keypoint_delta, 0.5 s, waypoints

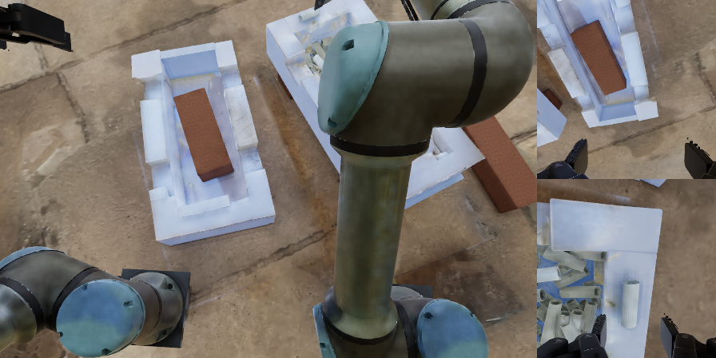R 113 645 739, 0 98 17, -49 -15 86, 53. L -329 339 314, 2 88 47, -100 0 4, 87. Camera 925, -2 95 31, 100 2 0

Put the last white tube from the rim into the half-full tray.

R498557509493498505506500493
